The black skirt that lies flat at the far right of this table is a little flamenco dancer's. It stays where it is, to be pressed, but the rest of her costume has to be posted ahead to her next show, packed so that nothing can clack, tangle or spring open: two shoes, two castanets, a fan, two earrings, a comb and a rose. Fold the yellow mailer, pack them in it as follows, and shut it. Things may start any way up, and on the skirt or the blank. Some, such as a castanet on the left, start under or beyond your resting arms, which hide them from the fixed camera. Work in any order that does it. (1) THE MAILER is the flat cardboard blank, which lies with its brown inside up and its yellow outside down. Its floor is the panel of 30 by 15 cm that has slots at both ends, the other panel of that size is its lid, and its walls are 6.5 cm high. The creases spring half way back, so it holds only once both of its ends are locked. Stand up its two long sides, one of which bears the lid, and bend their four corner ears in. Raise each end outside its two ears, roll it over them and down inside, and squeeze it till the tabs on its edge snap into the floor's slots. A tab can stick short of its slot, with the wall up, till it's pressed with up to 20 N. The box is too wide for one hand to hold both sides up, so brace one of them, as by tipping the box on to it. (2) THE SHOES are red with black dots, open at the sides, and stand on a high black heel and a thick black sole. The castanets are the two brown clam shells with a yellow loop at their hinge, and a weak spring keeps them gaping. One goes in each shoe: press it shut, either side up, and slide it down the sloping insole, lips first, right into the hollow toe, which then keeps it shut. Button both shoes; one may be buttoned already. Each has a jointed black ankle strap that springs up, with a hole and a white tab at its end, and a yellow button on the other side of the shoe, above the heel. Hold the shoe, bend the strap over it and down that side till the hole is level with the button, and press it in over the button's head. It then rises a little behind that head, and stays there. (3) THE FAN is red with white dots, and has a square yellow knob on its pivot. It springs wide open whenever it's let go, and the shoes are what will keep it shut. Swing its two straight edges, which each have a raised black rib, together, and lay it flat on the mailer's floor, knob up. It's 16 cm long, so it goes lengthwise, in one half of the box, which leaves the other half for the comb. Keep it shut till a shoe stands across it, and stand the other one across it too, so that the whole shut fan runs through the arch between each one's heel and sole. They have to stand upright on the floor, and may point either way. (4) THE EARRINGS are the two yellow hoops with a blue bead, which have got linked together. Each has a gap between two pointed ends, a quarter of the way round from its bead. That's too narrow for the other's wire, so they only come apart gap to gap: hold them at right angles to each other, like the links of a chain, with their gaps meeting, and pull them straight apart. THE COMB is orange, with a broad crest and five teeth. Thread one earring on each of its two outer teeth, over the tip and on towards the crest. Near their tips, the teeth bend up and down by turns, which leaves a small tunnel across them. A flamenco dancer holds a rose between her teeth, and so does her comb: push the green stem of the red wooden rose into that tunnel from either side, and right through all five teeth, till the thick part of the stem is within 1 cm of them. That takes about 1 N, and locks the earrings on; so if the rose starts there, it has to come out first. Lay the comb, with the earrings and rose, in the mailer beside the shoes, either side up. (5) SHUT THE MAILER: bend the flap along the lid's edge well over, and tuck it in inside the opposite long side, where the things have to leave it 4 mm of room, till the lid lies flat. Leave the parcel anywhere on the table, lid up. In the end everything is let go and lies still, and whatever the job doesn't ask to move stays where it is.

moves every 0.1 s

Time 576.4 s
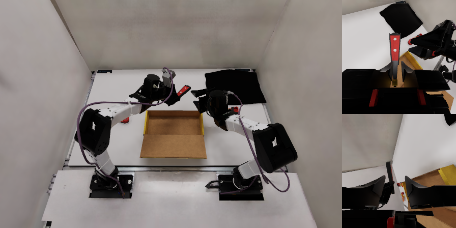C556 R529689404474539588523591467058 L504687403571542556569471434024

R528516496479508499500 L499506500
R529516495479508500505 L499505500
R529519494478509500505 L499506500
R529520493476509500505 L501508493503507502490
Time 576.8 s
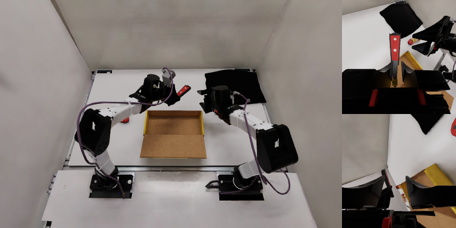C556 R537692405482554582520584449062 L504687403571542556569471433024

R529520493476510500500 L503510486506513504490
R529522493475510500500 L505512480510519504490
R529529491473511500500 L507512475512523505490
R529533489471511500500 L508511474514525504490
